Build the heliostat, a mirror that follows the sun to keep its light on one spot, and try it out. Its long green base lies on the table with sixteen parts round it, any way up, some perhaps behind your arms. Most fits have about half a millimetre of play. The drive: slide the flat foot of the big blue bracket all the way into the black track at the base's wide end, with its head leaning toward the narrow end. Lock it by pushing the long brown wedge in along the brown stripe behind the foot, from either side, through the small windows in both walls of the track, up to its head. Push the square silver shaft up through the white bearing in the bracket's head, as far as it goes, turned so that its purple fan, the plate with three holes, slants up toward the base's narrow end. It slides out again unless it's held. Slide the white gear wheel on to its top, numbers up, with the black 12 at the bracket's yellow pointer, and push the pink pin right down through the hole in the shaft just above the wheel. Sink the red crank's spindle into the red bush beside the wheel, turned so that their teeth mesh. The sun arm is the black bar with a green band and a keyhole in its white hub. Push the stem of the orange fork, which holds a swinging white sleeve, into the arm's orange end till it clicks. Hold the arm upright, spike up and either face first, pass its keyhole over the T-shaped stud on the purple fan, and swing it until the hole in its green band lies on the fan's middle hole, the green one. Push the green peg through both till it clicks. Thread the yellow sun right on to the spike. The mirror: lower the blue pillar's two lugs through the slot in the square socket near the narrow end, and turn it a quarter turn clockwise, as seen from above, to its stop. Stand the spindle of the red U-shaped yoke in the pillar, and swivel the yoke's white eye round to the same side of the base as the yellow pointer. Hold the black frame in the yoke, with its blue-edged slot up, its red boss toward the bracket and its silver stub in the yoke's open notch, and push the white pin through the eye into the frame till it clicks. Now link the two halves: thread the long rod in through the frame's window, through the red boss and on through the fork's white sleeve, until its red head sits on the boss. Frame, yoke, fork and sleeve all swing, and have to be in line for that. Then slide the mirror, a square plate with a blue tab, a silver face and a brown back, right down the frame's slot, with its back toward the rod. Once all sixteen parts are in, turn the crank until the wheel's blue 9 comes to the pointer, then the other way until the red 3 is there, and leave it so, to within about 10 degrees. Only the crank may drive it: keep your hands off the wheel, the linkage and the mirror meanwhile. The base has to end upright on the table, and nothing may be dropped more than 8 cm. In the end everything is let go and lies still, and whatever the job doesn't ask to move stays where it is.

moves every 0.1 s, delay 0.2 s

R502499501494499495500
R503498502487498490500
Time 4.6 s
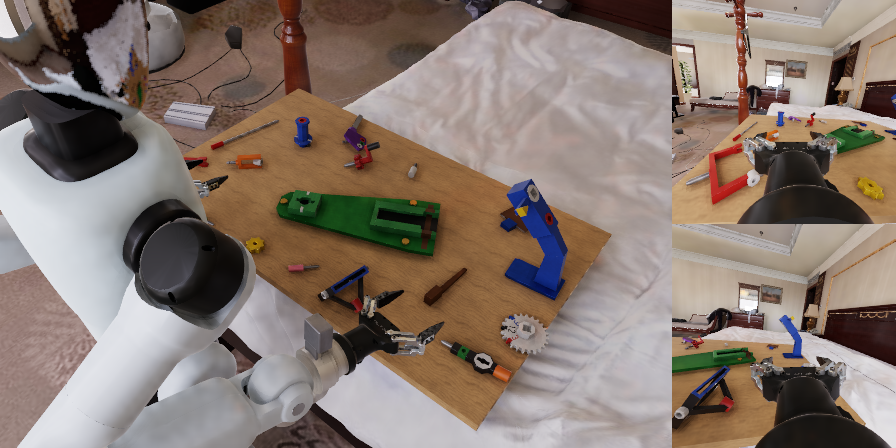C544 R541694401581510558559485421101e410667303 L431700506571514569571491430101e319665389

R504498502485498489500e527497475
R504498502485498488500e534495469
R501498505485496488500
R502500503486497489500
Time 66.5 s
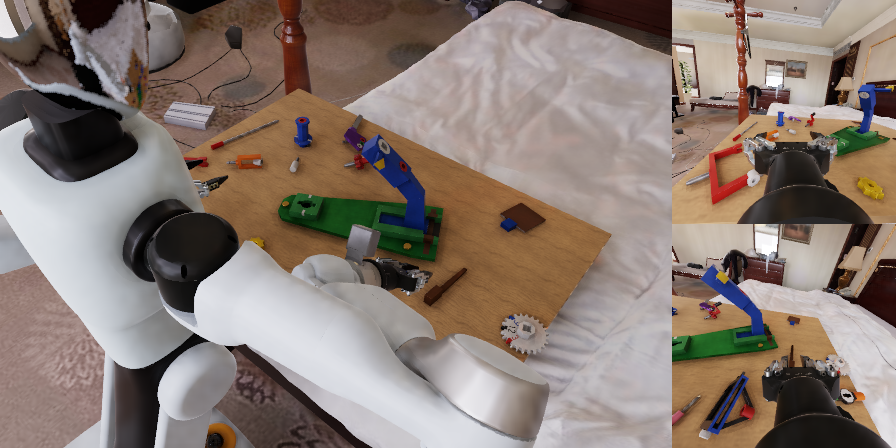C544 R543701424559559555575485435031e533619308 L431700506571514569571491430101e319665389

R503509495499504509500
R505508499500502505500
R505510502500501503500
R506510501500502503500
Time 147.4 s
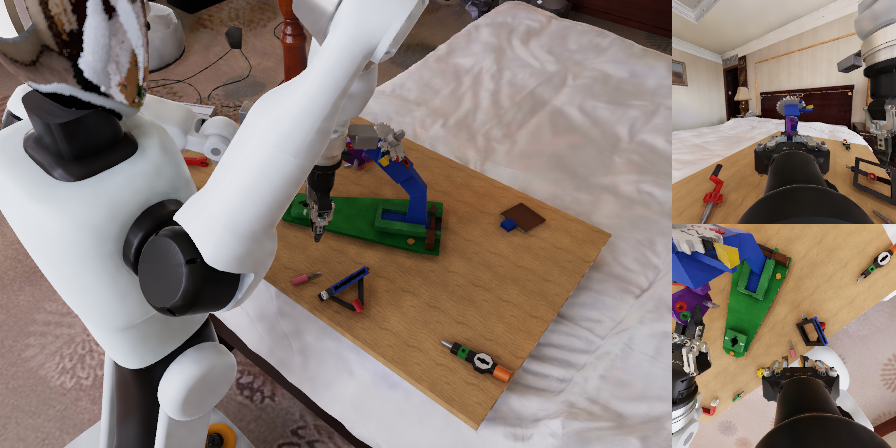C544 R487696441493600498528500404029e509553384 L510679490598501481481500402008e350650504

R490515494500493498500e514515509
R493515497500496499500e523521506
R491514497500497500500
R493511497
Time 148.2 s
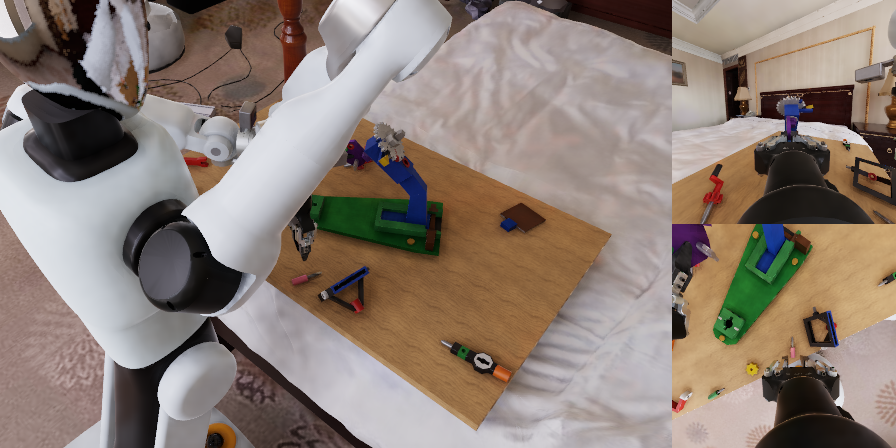C544 R482707440500600500542500409029e516562391 L510679490598501481481500402008e350650504

R497507498
R497505497e507509502
R498503498e508508499
R497501498
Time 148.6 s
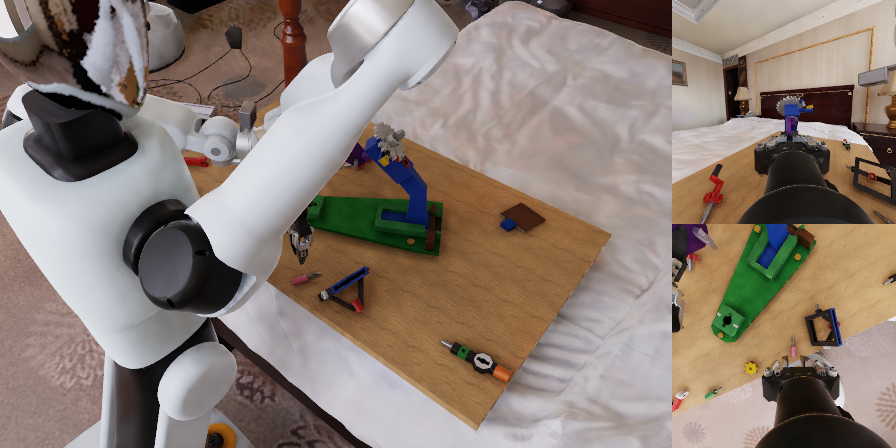C544 R482709440501600500543499410029e519565392 L510679490598501481481500402008e350650504

hold
hold
hold
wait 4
R500513500499499500500
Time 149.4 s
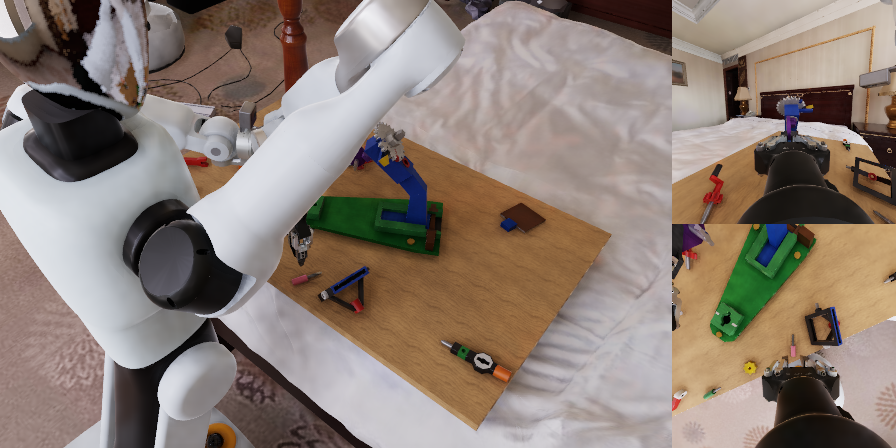C544 R481709439500600500543500410029e520568393 L510679490598501481481500402008e350650504

R500523499
R500522498
R501518499
R501516501e507516508
R501514500e507516507
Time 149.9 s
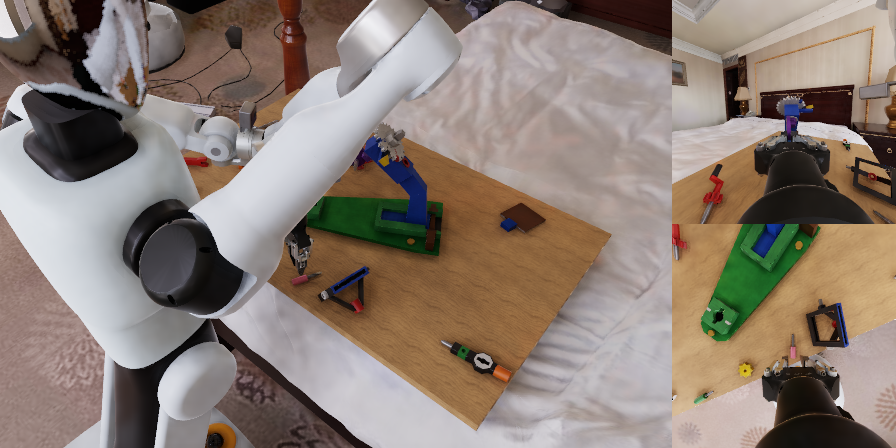C544 R480717439500600499544499410029e521572397 L510679490598501481481500402008e350650504

R500511500
R501509501
R502508501
R501508501
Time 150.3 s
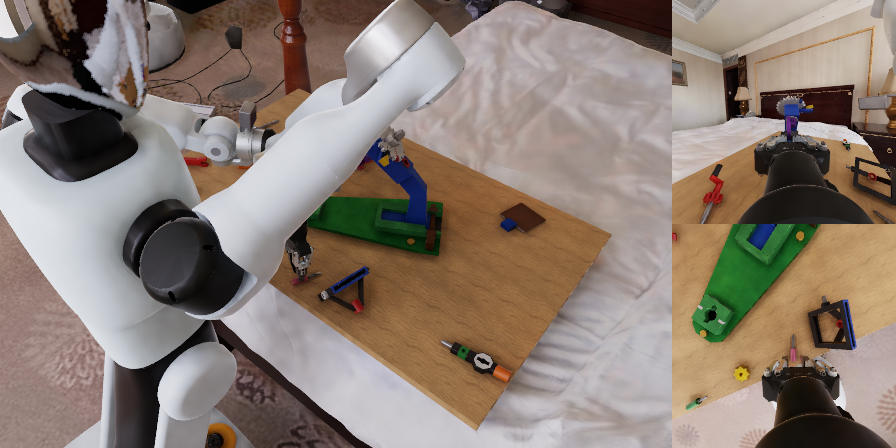C544 R480722438500600499544499410029e523577399 L510679490598501481481500402008e350650504

R501508501
R501507501
R502504501
R502502501
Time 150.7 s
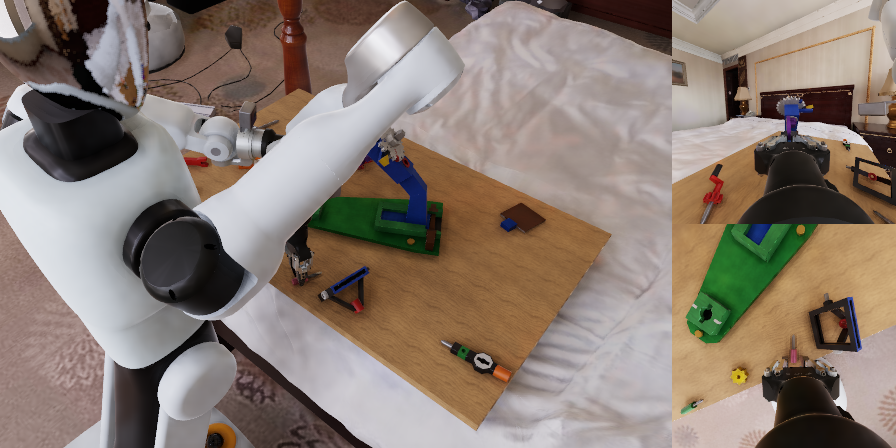C544 R480725438500600499544499410029e523578401 L510679490598501481481500402008e350650504

R501501501
hold
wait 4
R500500500500500499471
R500500500500500499471
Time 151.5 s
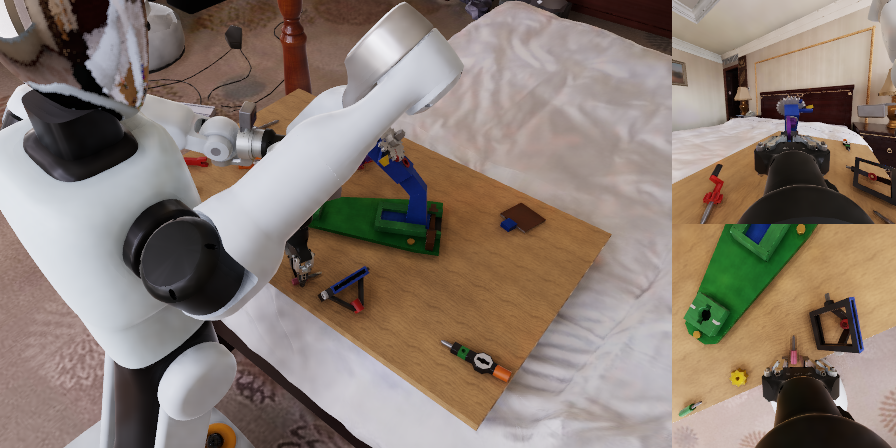C544 R481725439500600499544499410029e523579401 L510679490598501481481500402008e350650504

R499500500500500500482
R500500500500500500487
R500500500500500500487
R500500500500500500487
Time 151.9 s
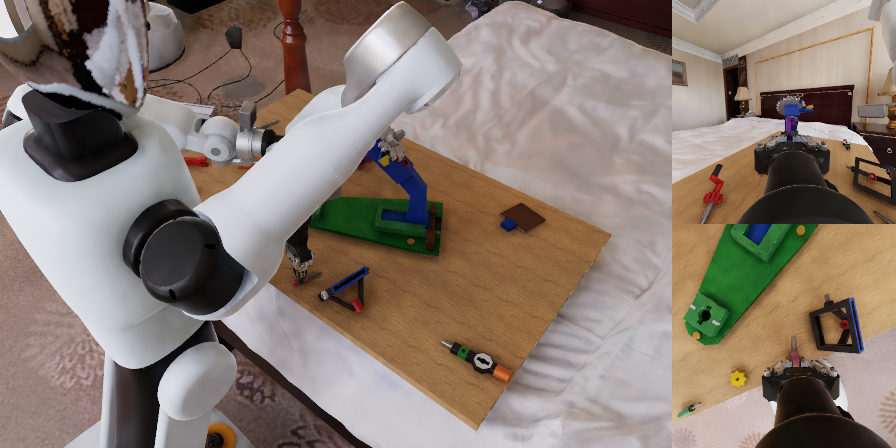C544 R481725439501600499544499410014e523578400 L510679490598501481481500402008e350650504

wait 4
R500489500
R500478500
R502463504500502501490
R504454507500504502490
R509450515501507504490
R512450518501509505490
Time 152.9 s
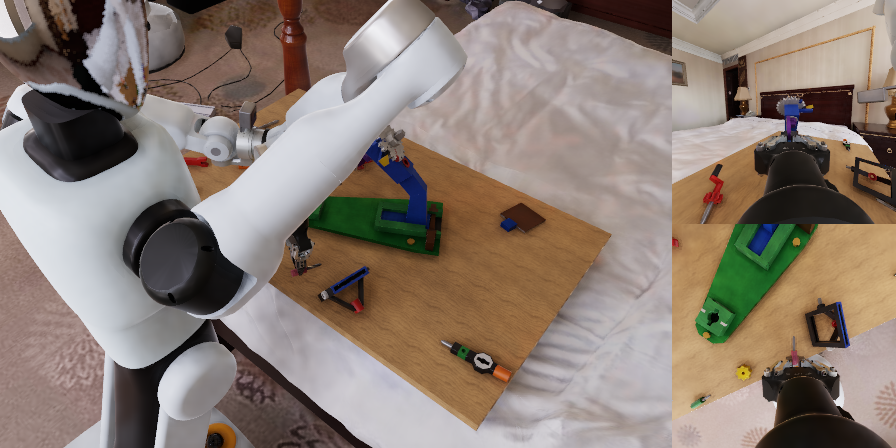C544 R481712439499600497541498409014e523572393 L510679490598501481481500402008e350650504

R516450523502512507490
R516451525502513508490e508495467
R519453527502514509490
R518454528502514511490
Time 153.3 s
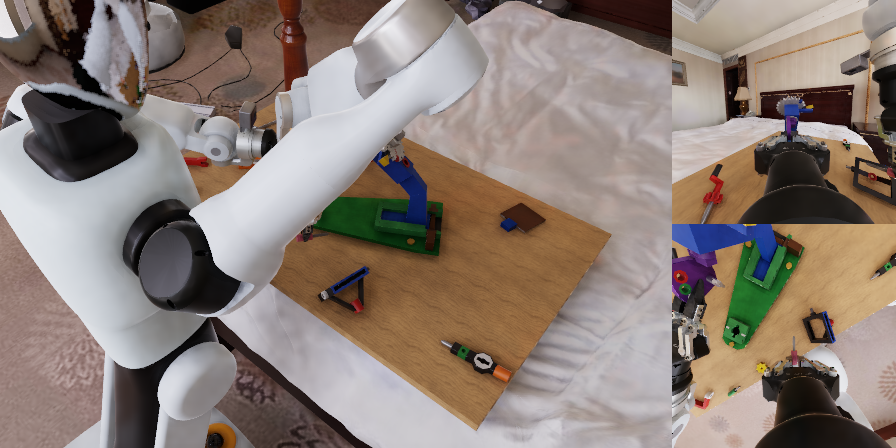C544 R485695444489599498529501404014e525566380 L510679490598501481481500402008e350650504

R520456528503513512490
R521459528503513512490
R521462528503513512490
R520464528504512513490
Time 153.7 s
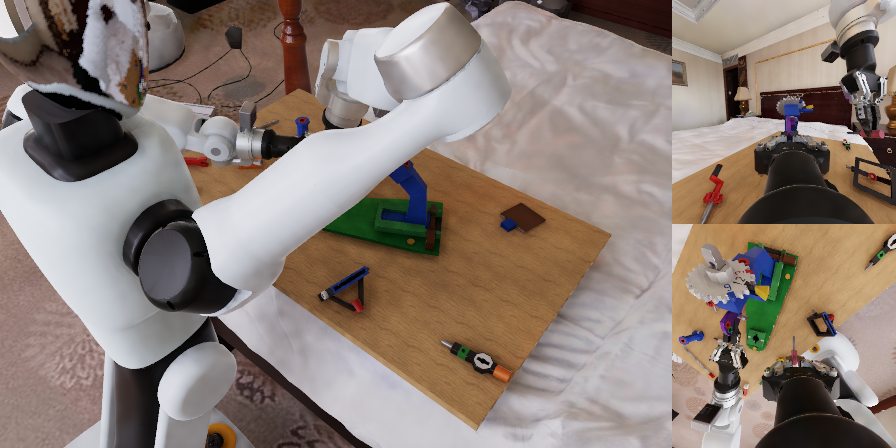C544 R492675455471595504507506400014e529568370 L510679490598501481481500402008e350650504

R521464528505511514490
R523465529505511514490
R525466532506511514490e505508502
R526468534506511514490e505508506
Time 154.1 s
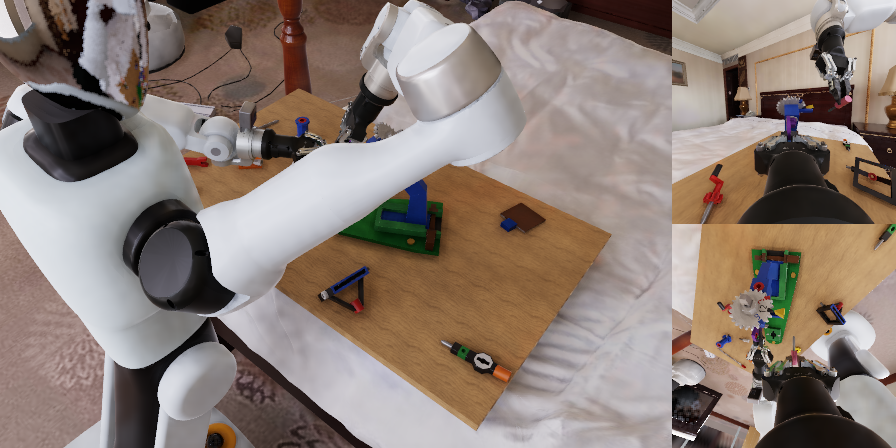C544 R499660466453587515489511401014e532572367 L510679490598501481481500402008e350650504

R527478531506509511490
R522487526506507509490
R516491520504505508490
R512493514503503505490
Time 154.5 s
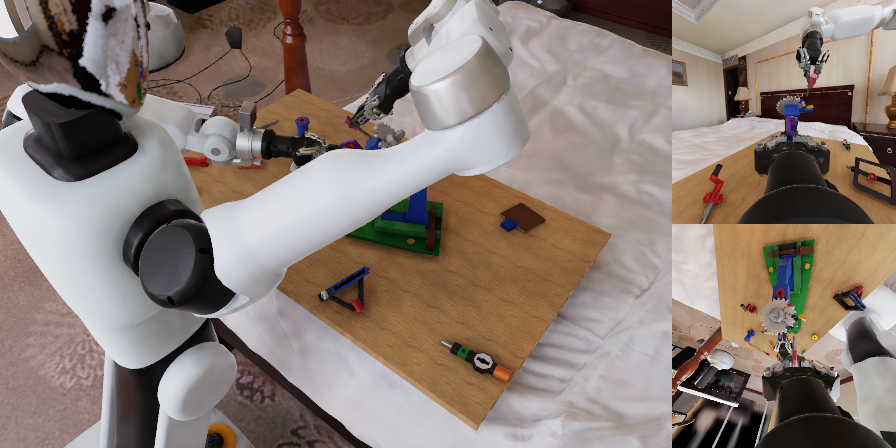C544 R508650478441576529474517405014e535576369 L510679490598501481481500402008e350650504

R511499510502502503490
R510503507502502502490
R509506505502502502490
R508504504e500501504
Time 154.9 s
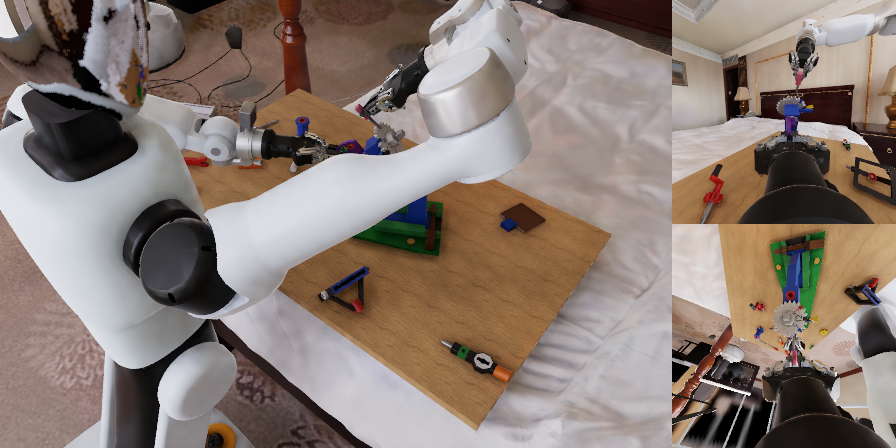C544 R513649483438571534470518406014e537580370 L510679490598501481481500402008e350650504

R508503504501501502490e499500506
R508503504
R507504503500501501490
R506504503501501502490
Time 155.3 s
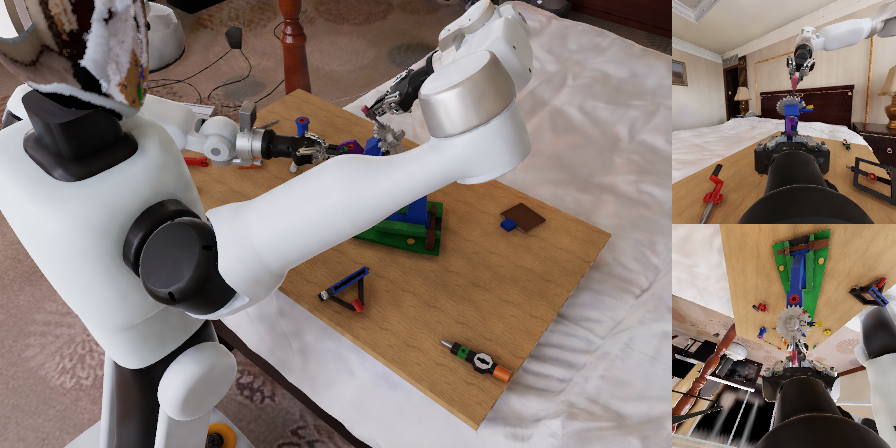C544 R516651484437569536468520407014e537581372 L510679490598501481481500402008e350650504

R504503502
R503501501
hold
hold
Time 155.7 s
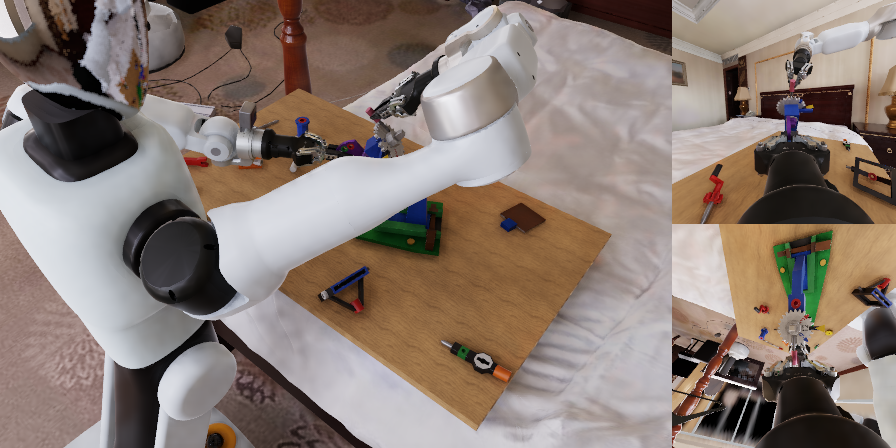C544 R517652485436567537467520408014e538583372 L510679490598501481481500402008e350650504

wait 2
R502500500499501499490
R505501499498502498490
R505501499
R505503500
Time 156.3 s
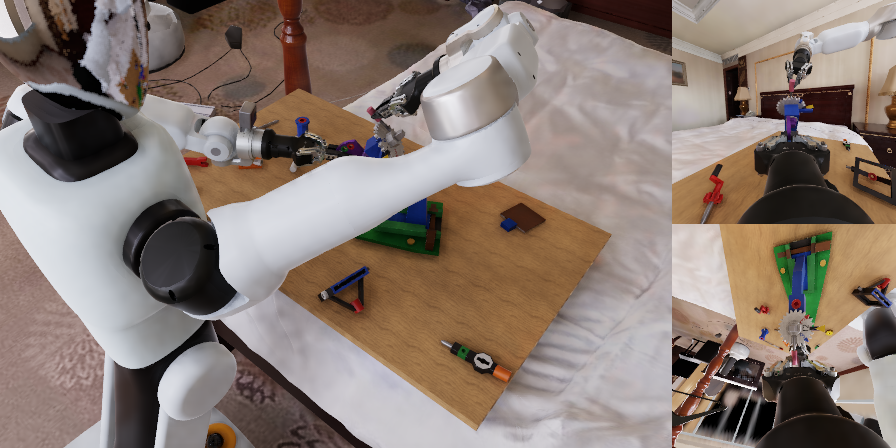C544 R518652485437568537466519408014e538583372 L510679490598501481481500402008e350650504

R506505499
R506506499
R506507498
R506507498
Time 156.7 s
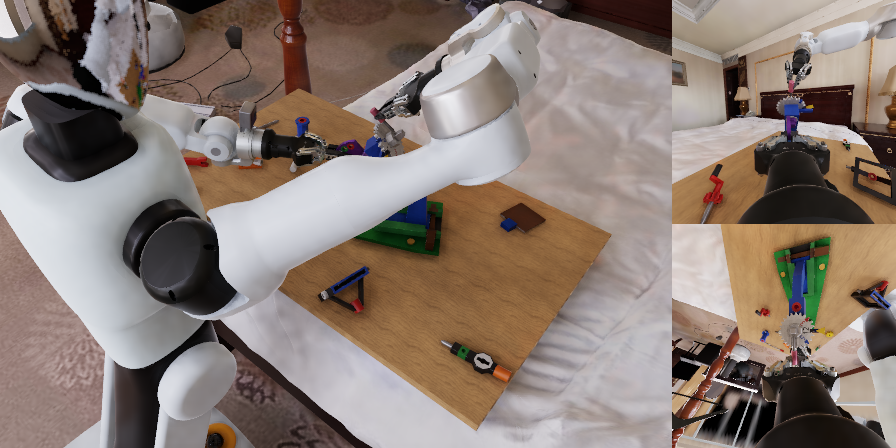C544 R520653485438569538465519408014e538583373 L510679490598501481481500402008e350650504

R506506498
R507506498
R507506499e498498502
R507506499e498497502
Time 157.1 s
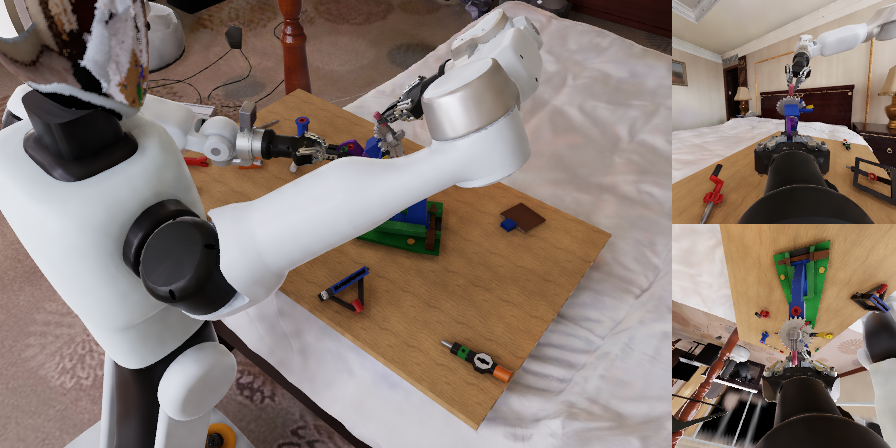C544 R521655485438569537466519408014e538583373 L510679490598501481481500402008e350650504

R508507498
R509508498
R500500500500500500490
hold
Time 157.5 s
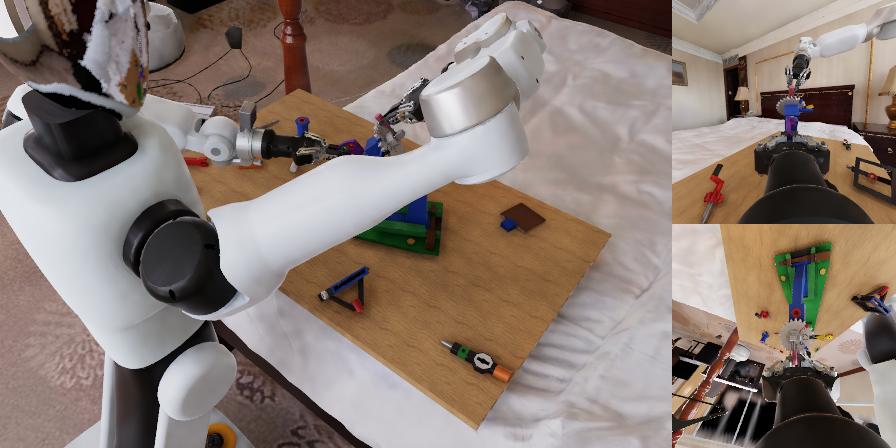C544 R522655485437568537466519408014e538583374 L510679490598501481481500402008e350650504

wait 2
R503503499
R505505499
R506507498
R508508498
R500500500500500500490
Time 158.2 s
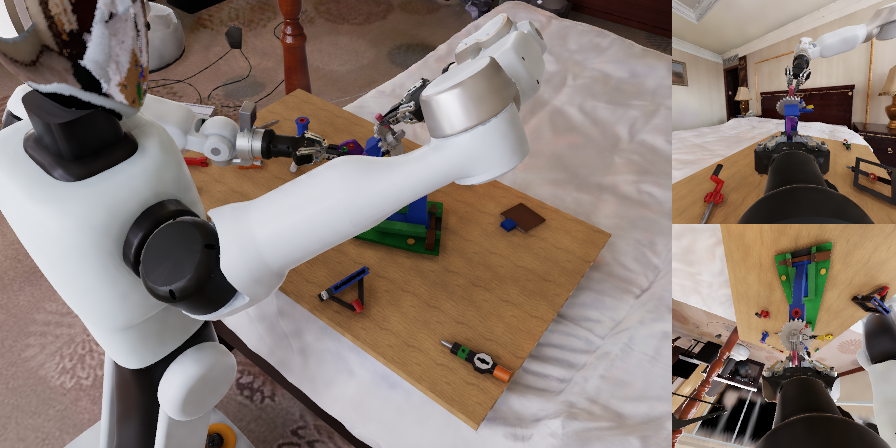C544 R522655485436568537467520408014e538584374 L510679490598502481481500402008e350650504

hold
hold
hold
hold
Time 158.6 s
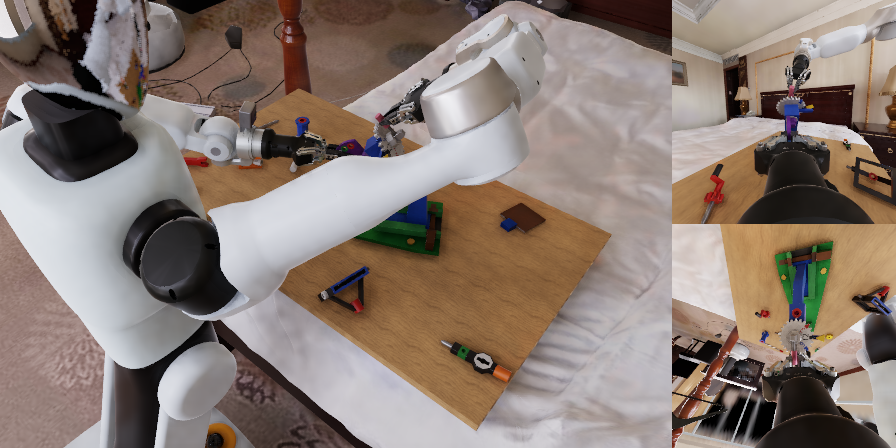C544 R522655485436567537467520408014e538584374 L510679490598502481481500402008e350650504

R501501500500502500490
R502501501501504499490
R503503500503505499490
R505504500504505499490
R506506499505506499490
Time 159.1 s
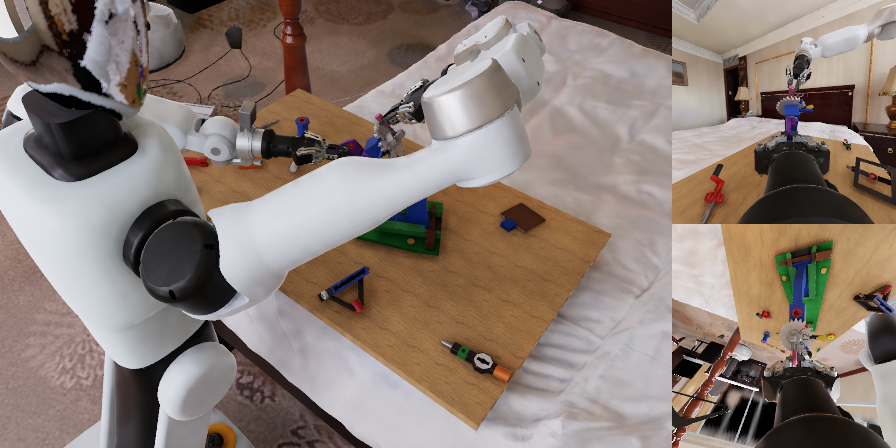C544 R522655485438567541463522410014e538583371 L510679490598502481481500402008e350650504

R508507499505506498490
R500500500500500500490
R500500500500500500490
R502501501
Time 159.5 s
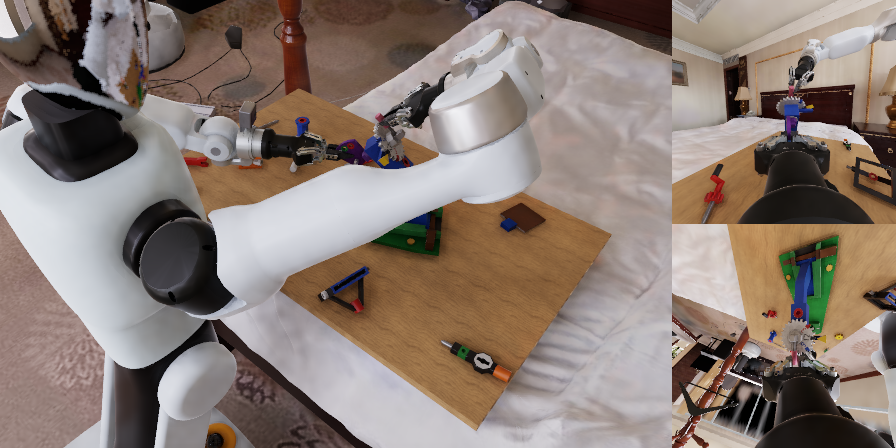C544 R522655485440565547460527412014e539583365 L510679490598502481481500402008e350650504

hold
hold
hold
R503503499500502499490 L501498500
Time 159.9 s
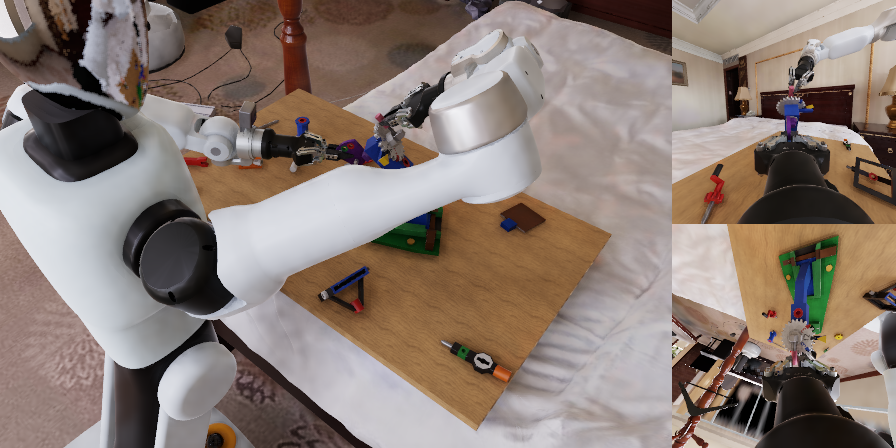C544 R522655485441564548459528413014e539583365 L510679490598501481481500402008e350650504

R505506499501504499490 L501497500
R507508498501505498490 L501496500
R508510496501506498490 L501495500
R509511496501505498490 L501495500
R510512496501505498490 L501495500
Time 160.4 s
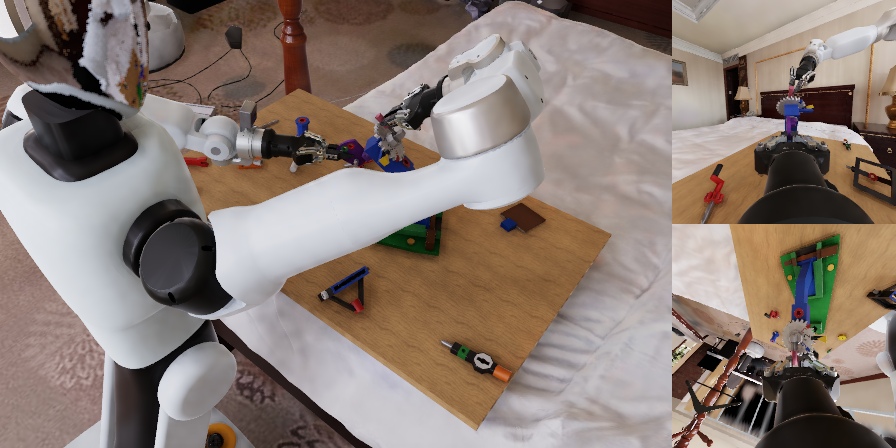C544 R522655485443563552456531415014e539582362 L510679490598502481481500402008e350650504

R511513496501505498490 L500495501
R512514496501505498490 L500495501
R513515495501505498490 L500496501
R514516495501506498490 L501496500
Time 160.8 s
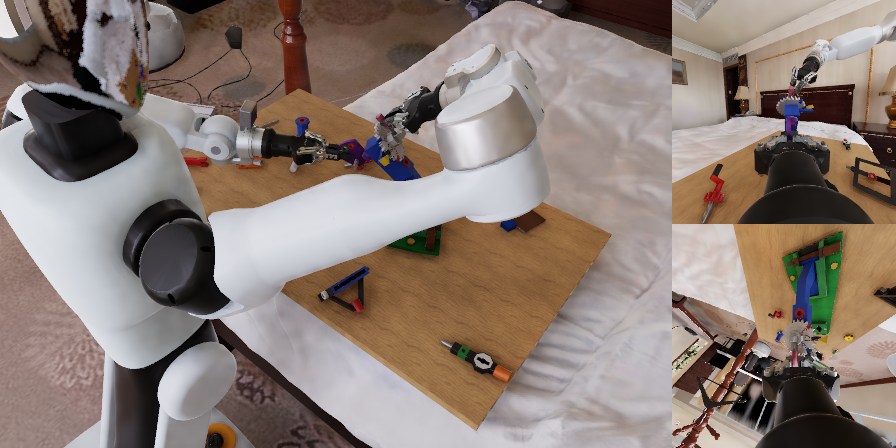C544 R523656485446561559452536420014e539583357 L510679490598502481481500402008e350650504

R500500500500500500490 L500500500
R500500500500500500490
R502501501
hold
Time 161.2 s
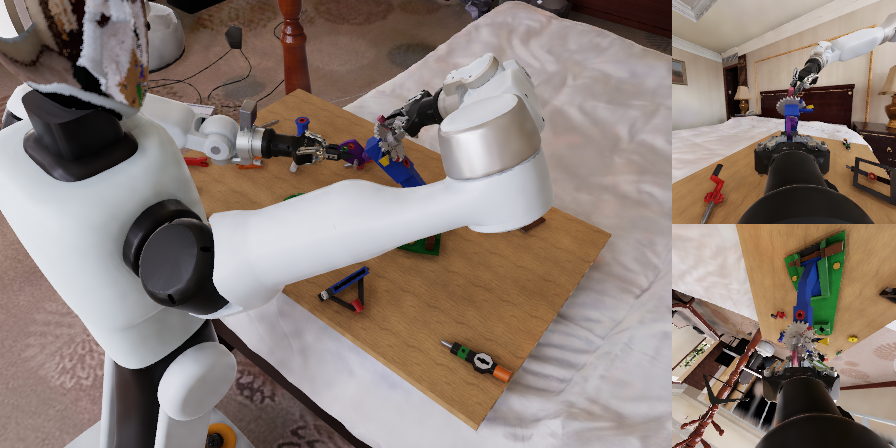C544 R523656485448560561451538421014e540583355 L510679490598502481481500402008e350650504

R502501500
R502501500
R501501500 L500503501500500501493
R500500500 L500506501500500502493
L499508501
L499508501
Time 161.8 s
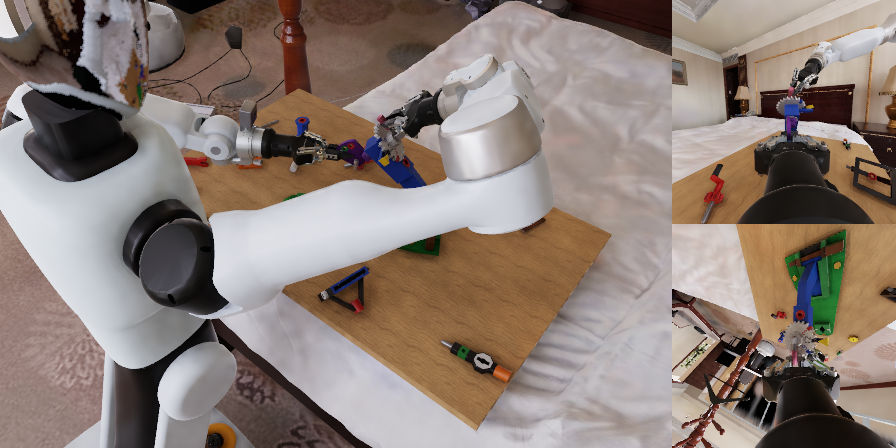C544 R523656485448559562451538422014e540583355 L510679490598502481481500402008e350650504

L499507501
L499507501
L499507501
L499507501
L499507501
L499507501
L499507501
L499506501
L499505501
L500505501
L500505501
L499505501
L499504501
L499504501
L499503501
L500503501
L500503501
L500500500
L500498500
L500498500
L500498500
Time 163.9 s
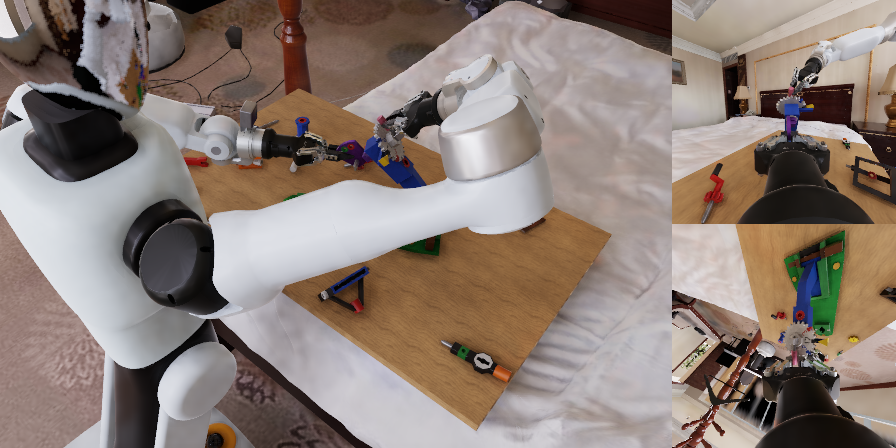C544 R523656485448559562450538422014e540583355 L510679490598503481481500402008e350650504

L500498500
L500498500
L500498500
L500498500
L500498500
L500498500
L500498500
L500498500
R501501500 L500498500
R502502500 L500498500
R503503499 L500498500
R504503499 L500498500
R504504499 L500498500
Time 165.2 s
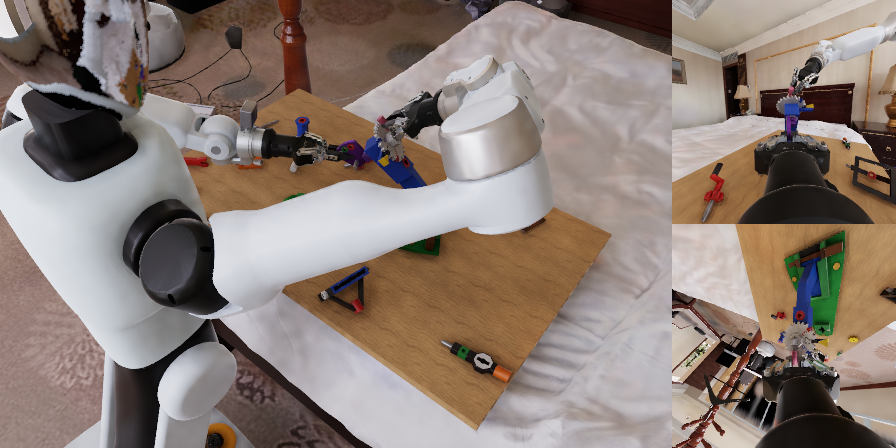C544 R523657485448559562450538422014e540583355 L510679490598503481481500402008e350650504

R505505499 L500498500
R506506499 L500498500
R507507498498502499490 L500498500
R509508496497503499490 L500498500
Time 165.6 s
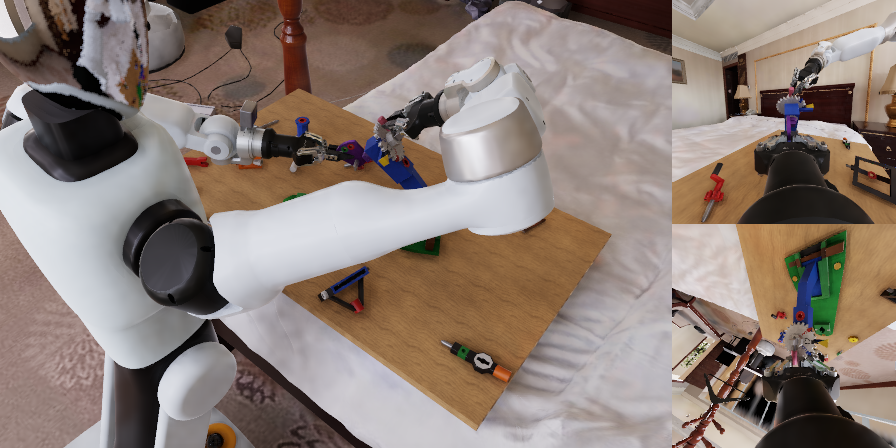C544 R524657485447558562451538422014e540584355 L510679490598503481481500402008e350650504

R509509495496503499490 L500498500
R509508495497503499490 L500498500
R508510497498502499490 L500498501
R506508498 L500498501
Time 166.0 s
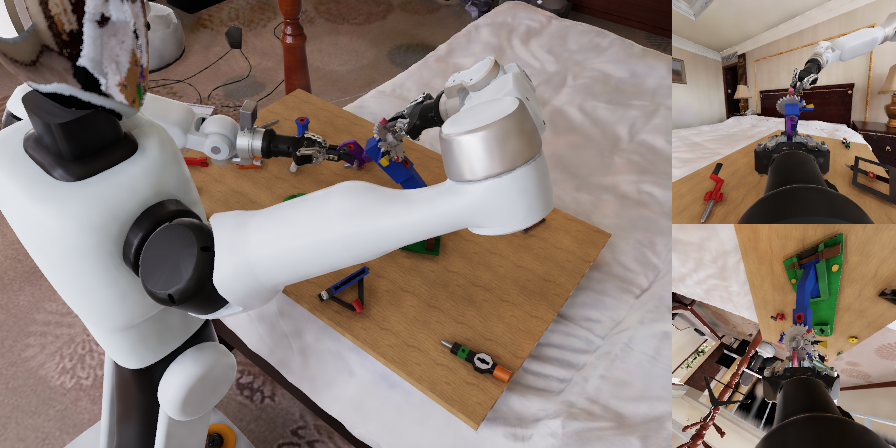C544 R525658485449560561449536422014e540584355 L510679490598503481481500402008e350650504

R506507498 L500498501
R506507497 L500498501
R506507497 L500498501
R506507497 L500498501
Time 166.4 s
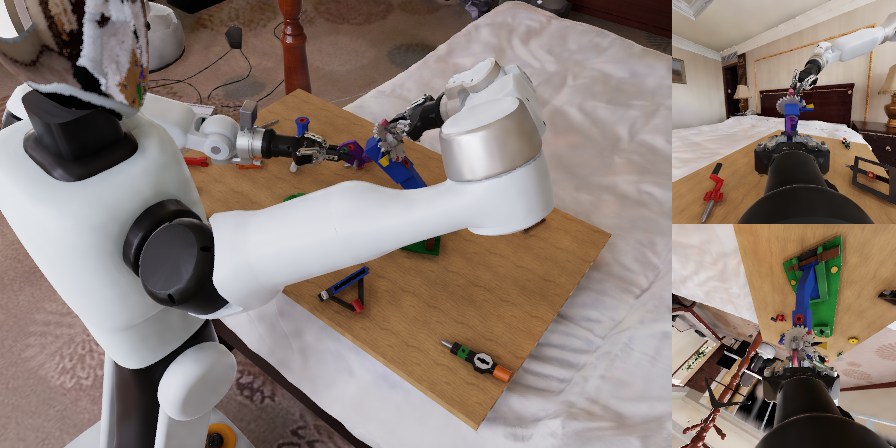C544 R525658485449560562449537422014e540584355 L510679490598503481481500402008e350650504

R506507497 L500498501
R506507497 L500498501
R506507497 L500498501
R506507497498501499514 L500498501
R506507497498501499509 L500498501
R505507498499501499506 L500498501
R499503499 L500498501
R498502499 L500498501
L500498500
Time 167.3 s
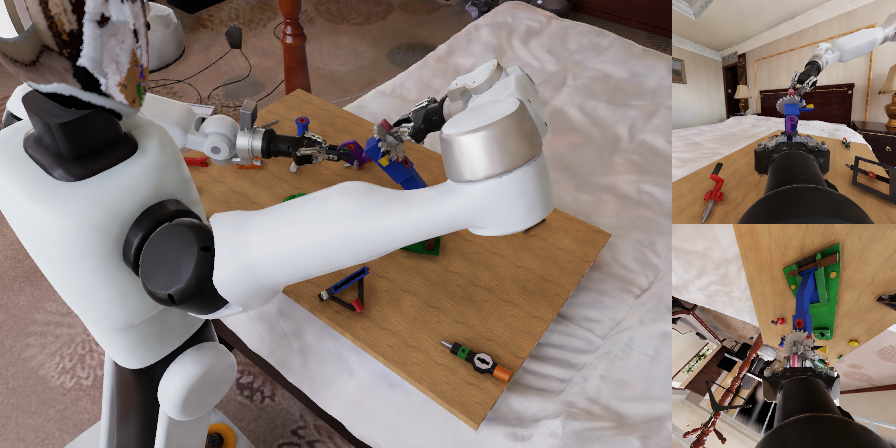C544 R527660484451561562448536423022e540584355 L510679490598503481481500402008e350650504

L500498500
L501498500
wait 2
L500499500500500499516
L500499500500500499516
L500498500500500499513
hold
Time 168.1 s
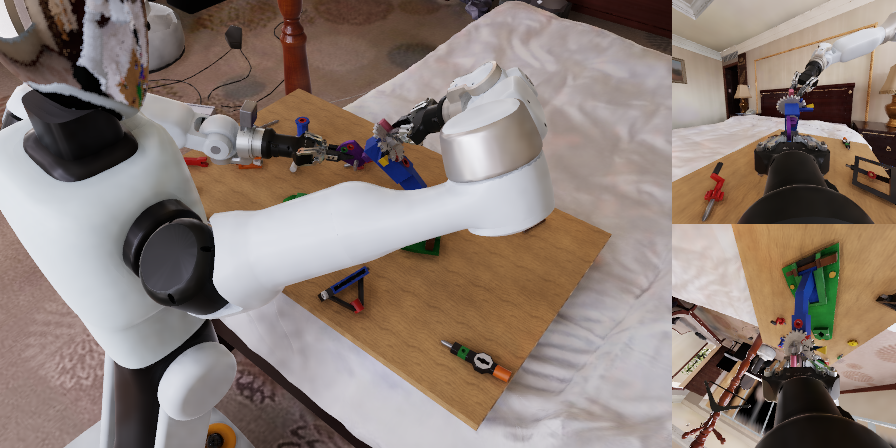C544 R527660484450561562449536422022e540584355 L510680490598503481481500402019e350649504

hold
hold
hold
hold
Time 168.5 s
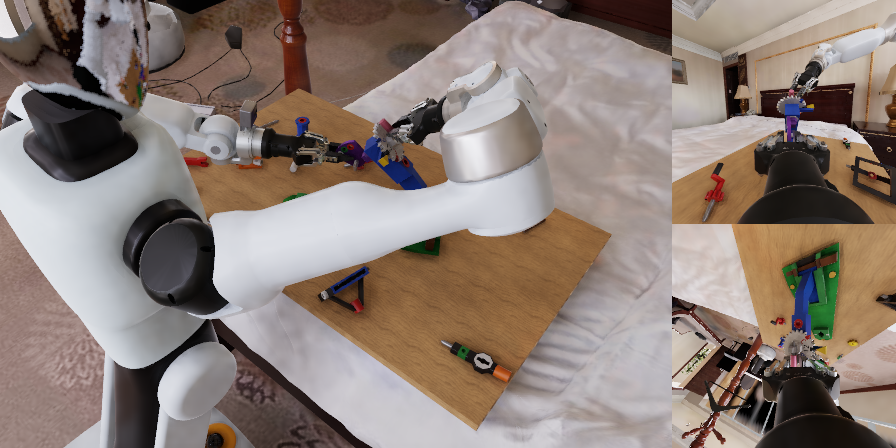C544 R527660484450561562449536422022e540584355 L510679490598503481481500402022e349649504

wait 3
R506493493500500500512 L489500502500500500507
R512486486500500500512 L477500504500500500507
R518486480504505503509 L467500506504499501505
R520491478509509507500 L464498504509499501500
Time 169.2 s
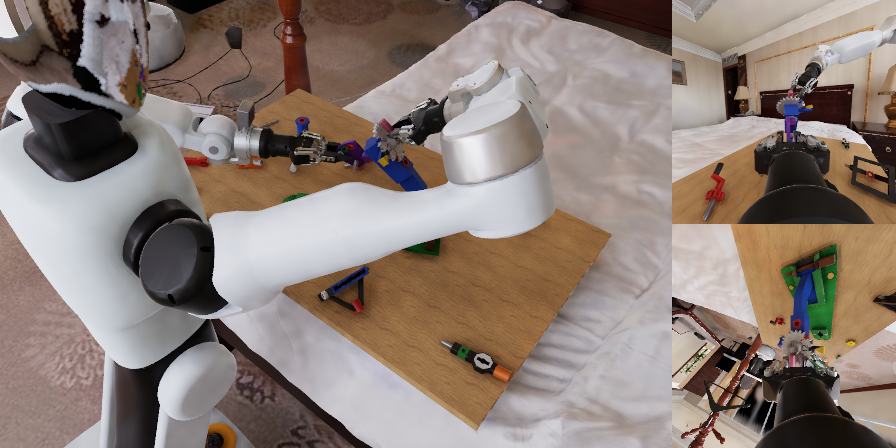C544 R528658481450562561449536422031e540585351 L506679491598502481481500402028e346647503

R514498480507507506500 L472498501508499501500
R512501481507508507500 L484499499511500501500
R513499480510510508500 L490498497517500500500
R516504476511512510500 L493497499519500499500
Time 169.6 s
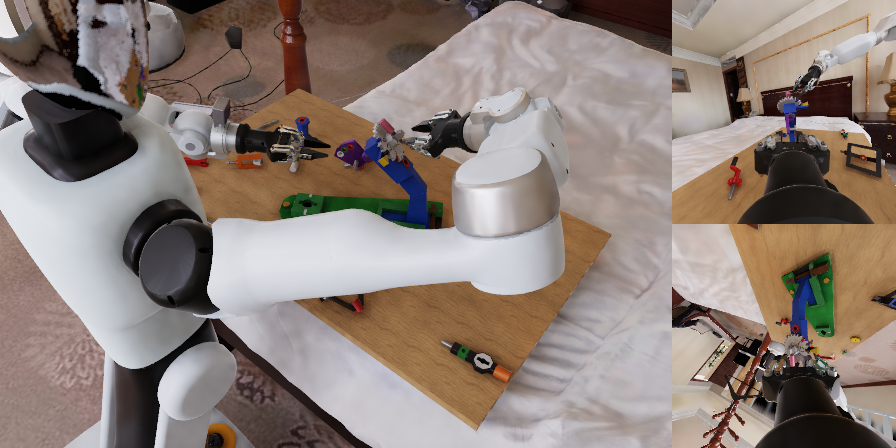C544 R535655474453549573437540433034e540591336 L495679492598506482482514403029e337641500

R513504477511512510500 L495497498519501499500
R513505478510513510500 L497497500519502499500
R512505479510513510500 L498498501518502499500
R511505479509513511500 L499498503518502498500
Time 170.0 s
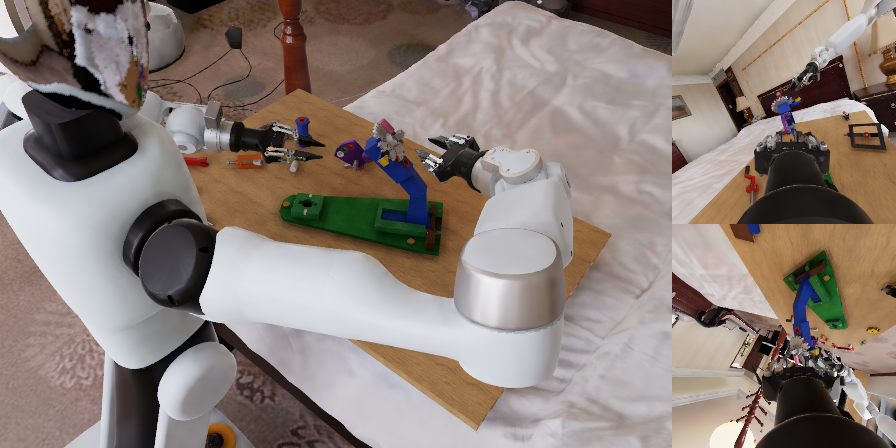C544 R543656465463530588421539453034e537601320 L493678491598509483480542411029e335638499

R511506479509513511500 L499498503519503498500
R511505481509513510500 L500498505519504497500
R510506481508513511500 L501498508518504497500e500506499
R510505481508514511500 L502499509518505497500e502507500
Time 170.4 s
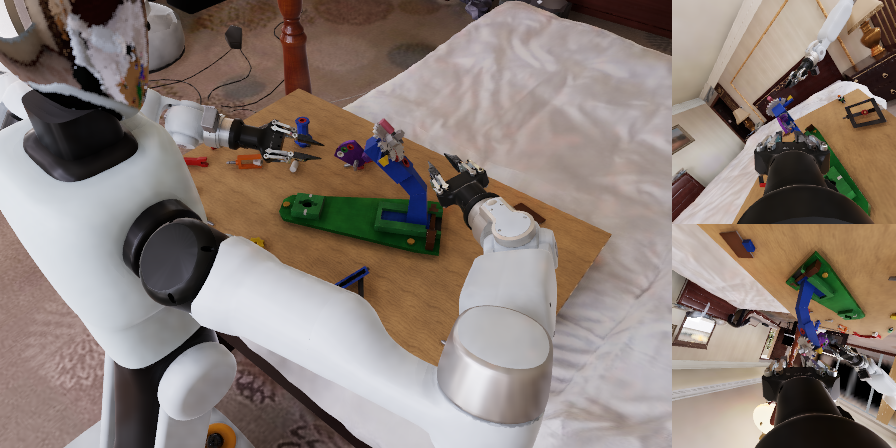C544 R548658456478513597409532475034e531611307 L492678491597511480478566428029e335638499

R510506481507514511500 L503500508517506496500
R508506482506514511500 L503501510517506497500
R509506483507514511500 L504500510517506497500
R507506483507514511500 L505499511517507496500
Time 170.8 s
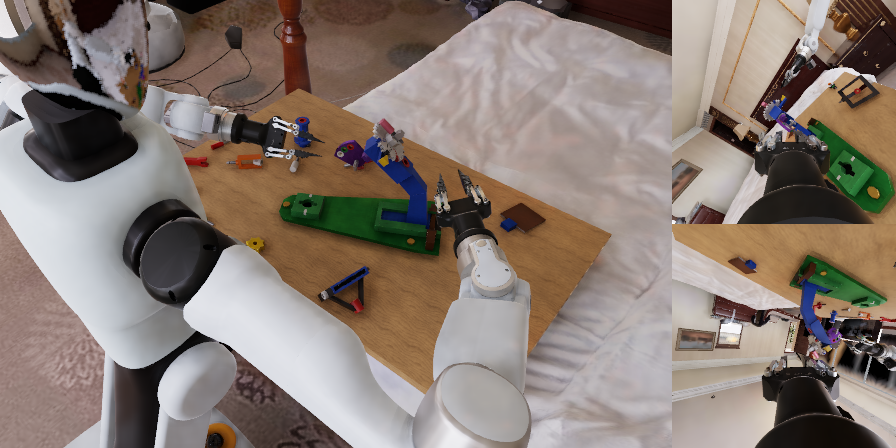C544 R554660449498501600402519498034e525618298 L493678493596512474476583450029e337640500

R508508483505514512500 L505500511517508496500
R507507483505514512500 L505500513517508497500
R507506483505514512500 L506499513517508497500
R507508483504514512500 L506500513516509497500
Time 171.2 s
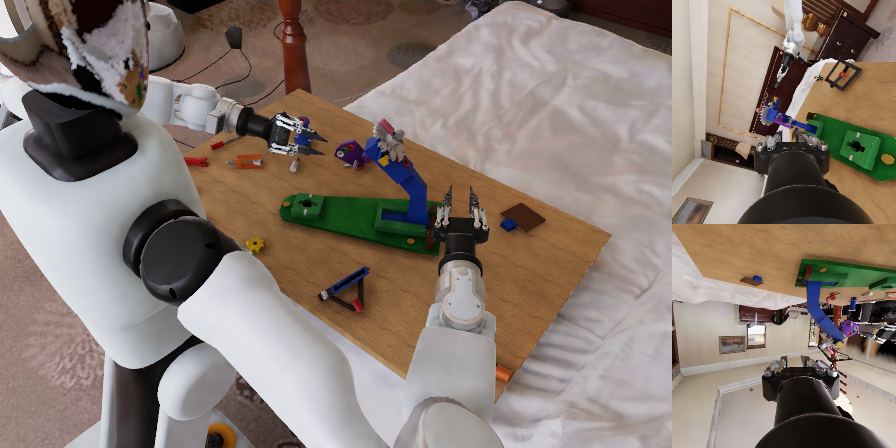C544 R557662442517494598402505518034e520622292 L494679496593515467475593472029e340642501

R507508483504515512500 L506500513516510497500
R507508481503514512500 L507500514516510498500
R506509481503514512500e480517486 L507499514515510498500
R509510479502515513500e477522486 L507500514515510498500
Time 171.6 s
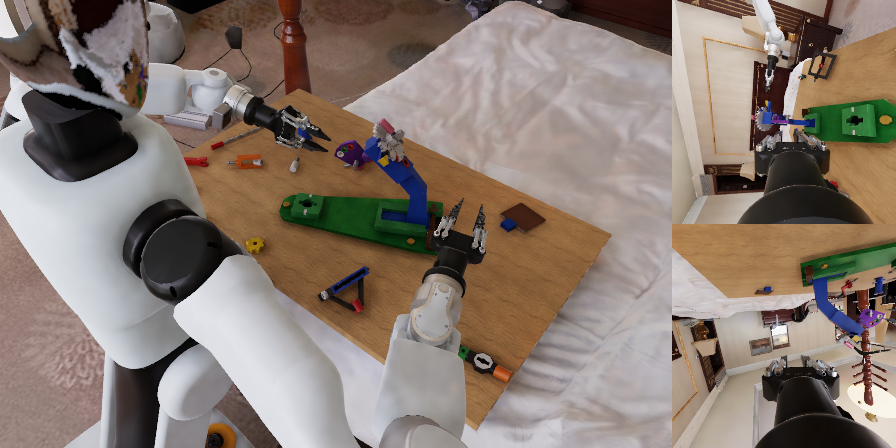C544 R562665434542493591410485540034e514626288 L496680500587522456477597503029e348640506

R507509481502514513500 L503506514518512500500e540429523
R508507481502514512500 L503508516520513502500e543436518
R507509481502513512500e474526489 L503509518519512502500e541449511
R506510481501513513500e470532489 L504506517517511502500
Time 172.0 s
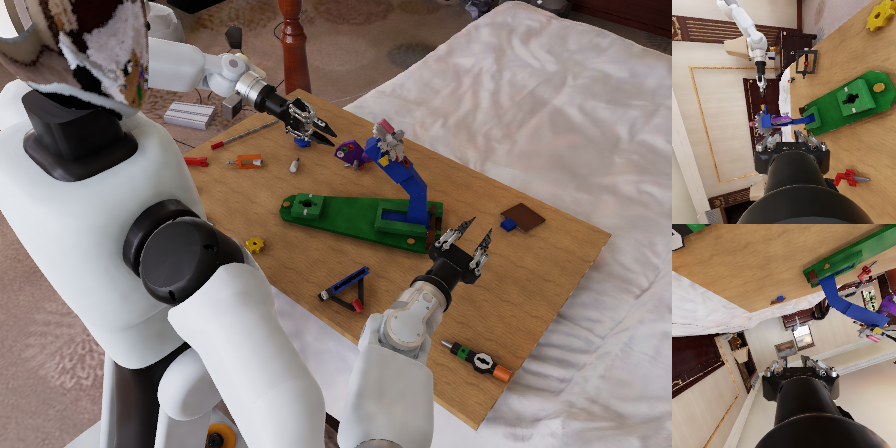C544 R567670425562500579425469559034e506633283 L499680503580529447483595527029e361625513

R508508480502514514500 L504507515516511502500
R507506483501513513500 L507503515516511502500
R507508482500513513500 L508503516516511502500e536475500
R506507483500513513500e491519501 L508502515516511503500e536476498
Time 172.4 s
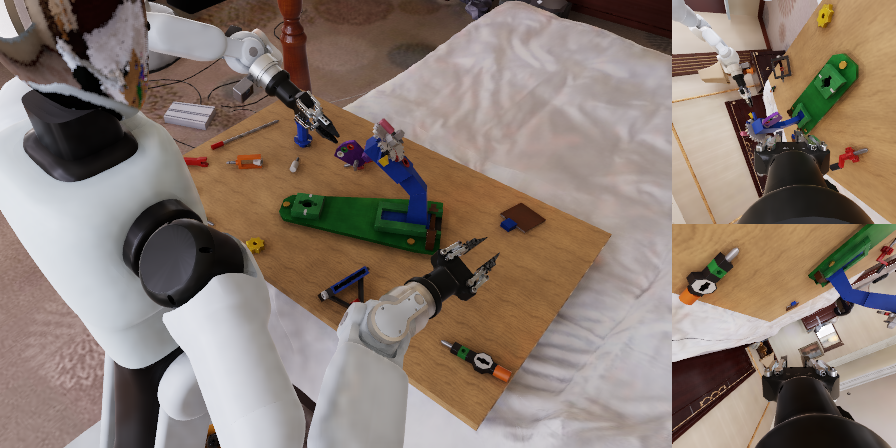C544 R570676416575514565447455572034e498641281 L501682508569544443488585551029e376611515

R506507484499512513500e494520503 L508503516516511504500
R505507485499512513500 L509502517516510504500
R506506484499512513500 L510503517516510504500
R505507486498511513500 L510502517516510504500e542475488
